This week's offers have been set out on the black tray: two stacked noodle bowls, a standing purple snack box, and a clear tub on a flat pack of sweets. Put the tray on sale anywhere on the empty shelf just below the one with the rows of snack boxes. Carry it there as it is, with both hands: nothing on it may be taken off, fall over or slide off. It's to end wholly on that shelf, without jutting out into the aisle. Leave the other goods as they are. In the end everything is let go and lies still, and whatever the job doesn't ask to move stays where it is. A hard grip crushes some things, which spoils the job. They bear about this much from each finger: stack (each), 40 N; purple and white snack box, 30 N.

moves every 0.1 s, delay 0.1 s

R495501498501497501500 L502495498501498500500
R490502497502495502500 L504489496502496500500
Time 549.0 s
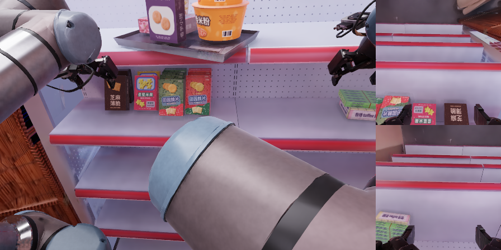C533 R601569397505588548400501509088 L432571412504589546400500509088

R486502495504493502500 L506484495503495500500
R483503494504491503500 L508480494503494500500
R481503494505490503500 L508479493504493500500
R483502495504491503500 L507481494503494500500
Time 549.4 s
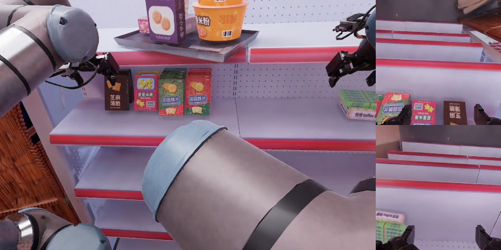C533 R598570396501587550400499503088 L433568411502588548400500505088

R481502495505491502493 L507480494504494499493
R480502496506491502493 L506479494505493499493
R479503496507490502493 L506478494505493499493
R478503496507490503490 L506477494506492499490
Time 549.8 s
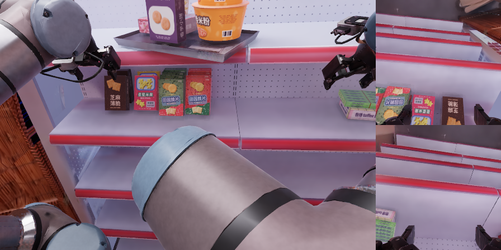C533 R594571394495585553400497496084 L435563409500586551400500499085

R478503497507490503500 L506477494505493499500
R477503498507490503500 L506477495506493499500
R476503498508489502500 L505478496506493498500
R476503499508489502500 L505478497506492498500
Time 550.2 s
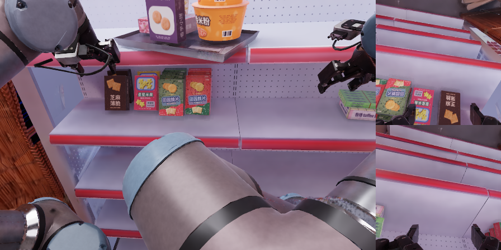C533 R588571394488581557401495487078 L436558408497584555400501493078

R475504499508489502500 L504478497507492498500
R477503499508490502500 L504480497506493499500
R477504500508490502500 L504481499507493499500
R477504500508490502500 L504482500507493499500
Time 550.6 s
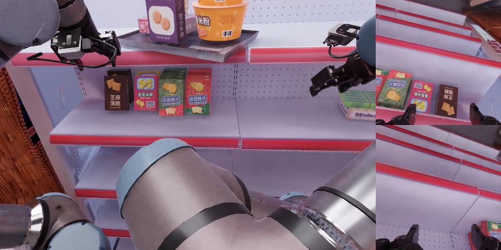C533 R582572393481577561403494477077 L437553407495581559401503487078

R476504500508490502500 L504482501507493498500
R476504501508490502500 L503482501507493498500
R477504501508490502500 L503483501507493498500
R477504501508490502492 L503483502507494499492
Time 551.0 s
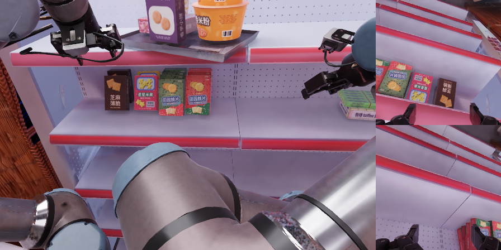C533 R577573393475572564405494469077 L438549407492578563402505481078

R476505501509490502492 L504484503508494499492
R476505501509490502492 L504485505508494499492
R475505501509490502490 L505485505509493498490
R477504501508490502500 L505486505508494498500
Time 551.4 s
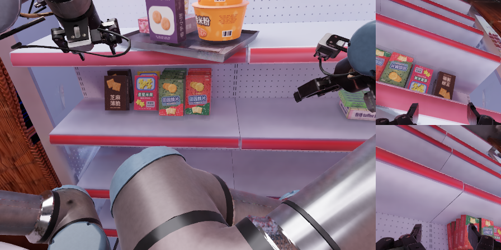C533 R571574393468567567408495460070 L439545408489574567403507477071

R477504501509490502500 L505487506509494498500
R477504501509490503500 L505487506509494499500
R476504501510490503500 L506487507510494499500
R476504501510490503500 L506487507510494499500
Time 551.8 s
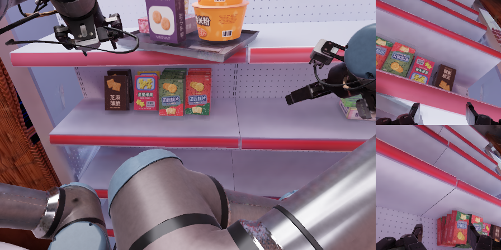C533 R565576394461562568412496452068 L440542409487569571405510472068

R479503501509491502500 L506489507509495499500
R479502501509491502495 L506490507510495498495
R478501501509491502495 L507490508510495498495
R477501501510490503495 L507490508512495498495
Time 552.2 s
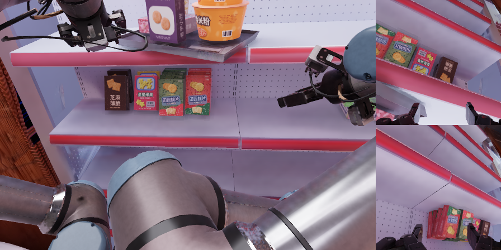C533 R560576394454555569416499445068 L442540411484563576406513468068

R476501500511490503490 L508490509512494498490
R475500500512489503500 L508490510514494498500
R475499500513489503500 L508490510515494498500
R475498501513489503500 L509491510515495498500
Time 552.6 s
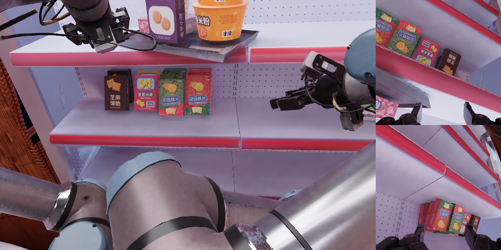C533 R554577394447548570421502438060 L443537413481555581408518465061

R477498501512490503500 L508493509514496498500
R477496501513491503500 L508493510515496498500
R477495501514491504500 L507494510516496498500
R477494501515491504500 L507493511518496497500
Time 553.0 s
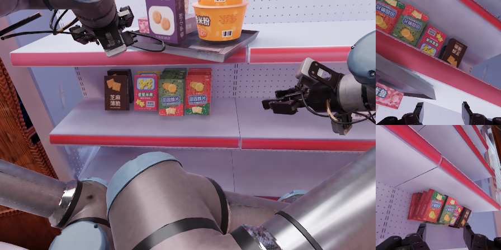C533 R548576394439538569427508432057 L445535416478544587410525464058

R481495501513492503500 L506495509515497497500
R480494501514493503495 L505495509516497497495
R480493501514493502495 L504495509517498497495
R479492502515493502495 L503495510518498496495
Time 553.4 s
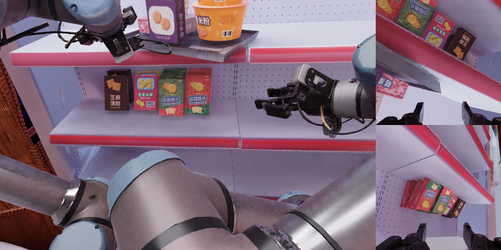C533 R543575394433528569432514428057 L446534418476532591412532465058

R483493501513494502490 L502496508515498497490
R482493502513495501500 L501495508515499497495
R482493502514496501500 L500495508516500496500
R480492502515496501500 L499494509517500496500
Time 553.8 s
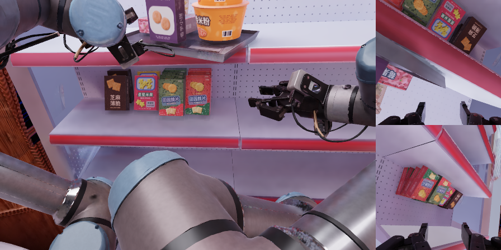C533 R539573395430520568435521427050 L447533420475522594413538468051

R483493502513497501500 L499495508515500496500
R482494503513498500500 L497495508514501496500
R481494503513499500500 L497494509514502496500
R479495503514499499500 L496494509515503495500
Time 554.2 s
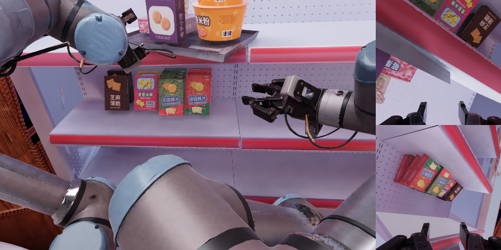C533 R534571395428512568437529428047 L446531422476510596415545474049

R479495503514500499500 L495493509514503495500
R478496503513501499494 L494493509513505494493
R478498503513502498494 L494492509512506494493
R477499503512503497494 L494493509511507494493
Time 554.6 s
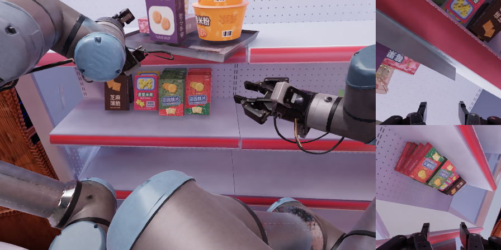C533 R529570396428505569437537432047 L445530424478499598416551482049

R478498502513503497490 L495492510511508493490
R482499502510503497500 L497495508507507494500
R485500501507502497500 L498496506506505495500
R485502502506504496500 L498496506505506495500
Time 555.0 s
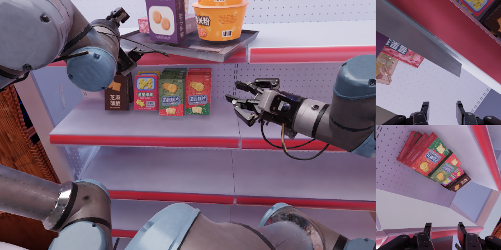C533 R524570396429498570437545437039 L444528426483491598418557491041

R483503502507505495500 L498495506504507494500
R480504502508506494500 L498495507504509494500
R478504502509507493500 L498495507504510493500
R481505501507506494500 L498495506504509494500
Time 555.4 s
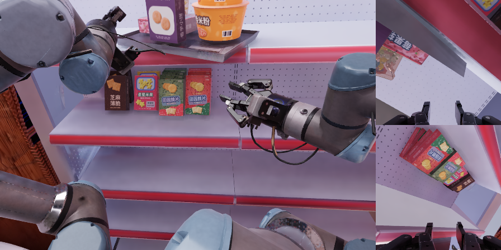C533 R520570397432497573436551442037 L443527428488488599421561498039

R481506501507507493500 L498496506503511493500
R481507502507508492500 L499496505501512492500
R480508502507510490500 L499496504500514490500
R482508502506509491500 L500497503500512491500
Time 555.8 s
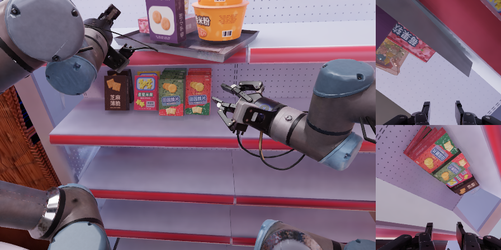C533 R515571397436496577436558450037 L443525429497485599425565507039

R482508503506511489500 L500498501498514490500
R482508505506512488500 L500499498497515489500
R483507506506513488500 L500499497496516489500
R482505507506514486500 L501500493495517489500
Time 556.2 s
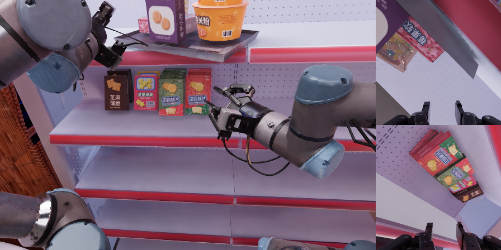C533 R511573398443497582438566459037 L443525429507486599432571515039

R481503508506515486500 L502502490494517489500
R481502508505515486500 L502503488494517489500
R480500508505514486500 L503504486493516489500
R479499508504514486500 L503504484493515490500
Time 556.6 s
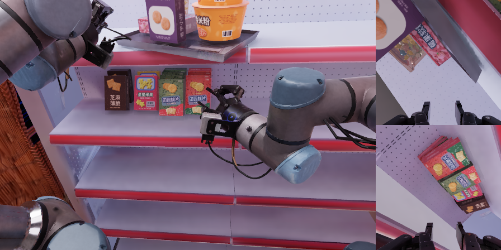C533 R506575400453499588441575469037 L443525427520489597441578521039

R478498508504514487500 L503505482493515490500
R480498506504512489500 L503504484494512492500
R480497505504512489500 L503505484494512492500
R479497503503511490500 L504506484494511492500
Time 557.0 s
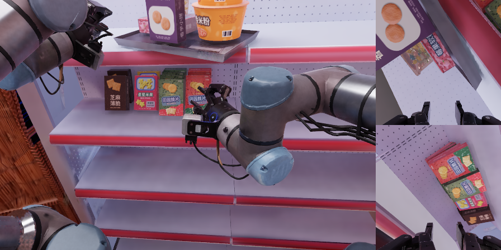C533 R502575402463501593447582478037 L444526424531492595450584523039

R478496502503512490500 L505507483494511492500
R477495501503512490500 L505507482493512492500
R477494500503512490500 L506508481493512492500
R477493498503512489500 L506509481493512492500
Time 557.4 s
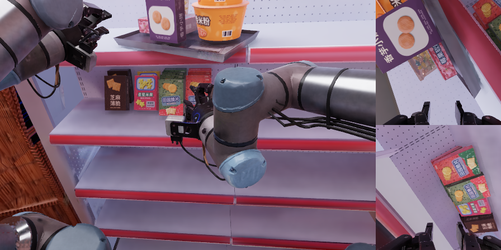C533 R497574403472501596452587485037 L445528420539495592458588523039

R477492497503512489500 L506509481493512492500
R477492496502512489500 L507510481493512492500
R482493497502509492500 L505508485495509494500
R483491496501509492500 L506509486494509493500
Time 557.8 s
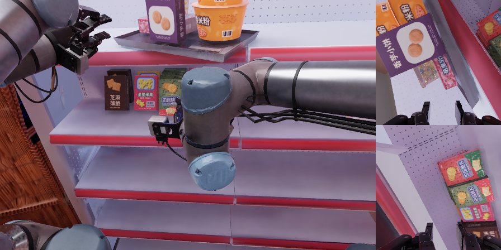C533 R491572402482501598460591492037 L447530415548497588466592522039

R485489495501509491500 L506510486494510493500
R484487494501511490500 L507511484493511492500
R485487493501511490500 L507512484493511492500
R488484493501511489500 L507512485493511492500
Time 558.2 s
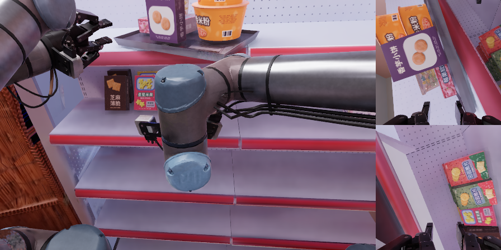C533 R487570401490501600466594496037 L448532411555498583474594520039

R490482494501510489500 L507513485493511492500
R493479494501510489500 L506513486492512492500
R494478495501510489500 L506514486492512492500
R497476495500509489500 L505513487493511493500
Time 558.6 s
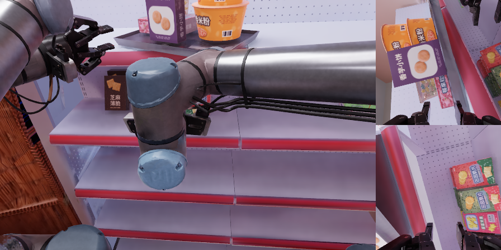C533 R485566400499501600474597499037 L450535408563499578482597516039

R500476496500509490500 L504513488493511494500
R502475497499508491500 L503512489494510494500
R504476498499507491500 L502512489494509495500
R504477498499507492500 L502511490494509495500
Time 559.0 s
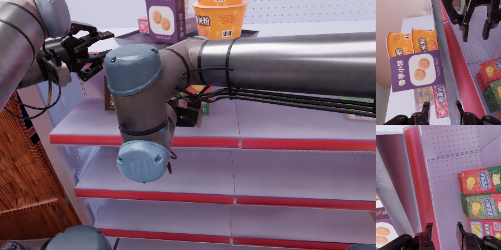C533 R485560399507500600483599501037 L451538405570500572488599512039

R504479499500506492500 L502510491494508495500
R505480499500505493500 L501509492495507496500
R505482499500504494500 L500508493496506496500
R505484499499504495500 L500507494496505497500
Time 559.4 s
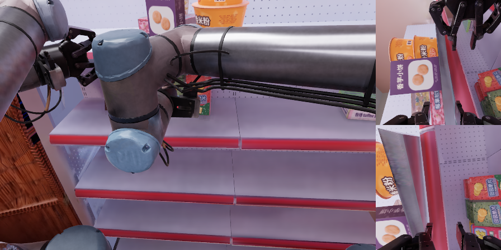C533 R486555398512500599489599501037 L451540402574500567493599508039

R505486499499503496500 L499507494497504497500
R505487499499503496500 L499506495497504498500
R504488500499503497500 L499505496497504498500
R504490500500502497500 L499505496498503498500
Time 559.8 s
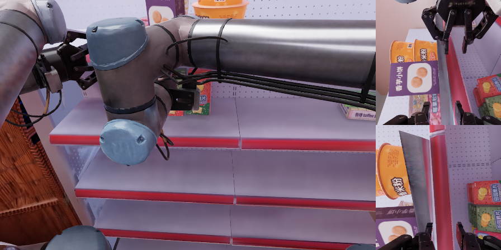C533 R487552398515500599493600501037 L451542401577500564496600505039

R503491500500502497500 L499504497498503498500
R503492500500502498500 L499504497498503498500
R503492500 L500504497498502499500
R503492500500502498500 L500503497
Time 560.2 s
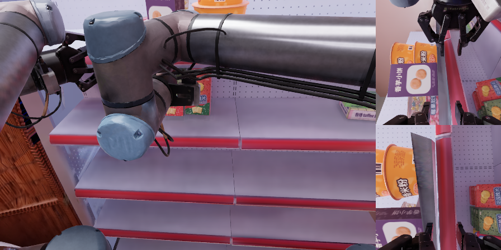C533 R488550398516500599496600501037 L451543400579500562497600503039

R502493500 L500503498499502499500
R502494500 L500503498
R502495500 L499503498
R502495499500501498500 L499503498499502499500
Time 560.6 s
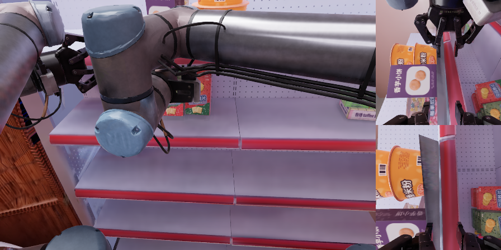C533 R489548398518500598497600501037 L451543399579500561498600503039

R502495499 L499502498
R502495499 L499502499
R502495499 L500502499499501499500
R502495500500501499500 L500502499
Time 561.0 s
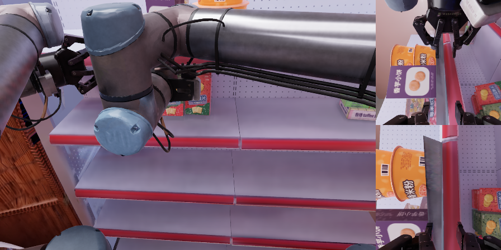C533 R489547398518500598498600500037 L451544399580500560499600502039

R502494500 L500502499499501499500
R502494500 L500502498
R502495500499501499500 L500502498499501499500
R502495500 L499502498
